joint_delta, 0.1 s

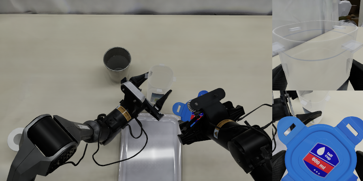R joints 29 61 -51 -3 50 3, 247 -167 254, 50 26 -82, 46 -89 0, 88. L joints -43 126 -54 2 -65 1, 383 -73 134, 72 -69 -7, -70 -72 -3, 76. Camera 16 -19 994, 37 1 -93, 3 -100 0

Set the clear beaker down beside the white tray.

R511538472508498493472 L507472516559507556474
